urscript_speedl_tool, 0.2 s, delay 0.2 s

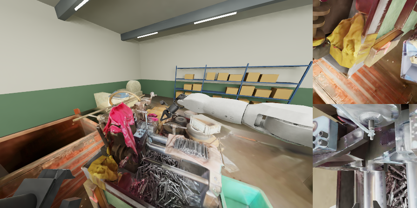R 40 331 565, -70 70 -10, 34 46 82, 11. L -257 324 129, 1 83 55, 0 55 -83, 89. Base. Camera 487, 0 35 94, 100 0 0

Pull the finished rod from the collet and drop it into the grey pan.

speedl(in_tool([-0.015, 0.007, 0.118, -0.05, 0.05, -0.08]), a=5) # right
rq_move(223) # right
speedl(in_tool([0.000, 0.000, 0.000, 0.00, 0.00, 0.00]), a=5) # left
rq_move(2) # left
set_base([0.000, 0.000, 0.00])
